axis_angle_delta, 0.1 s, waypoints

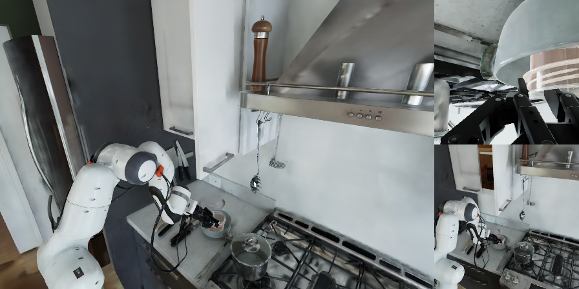R 626 61 82, 61 -54 -58, 67 75 0, 26. Camera 23 -592 889, 64 68 -36, 73 -68 0

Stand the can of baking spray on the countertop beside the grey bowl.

position: -0.6 0.0 2.1; rotation: 0.59 0.75 -0.28 0.3
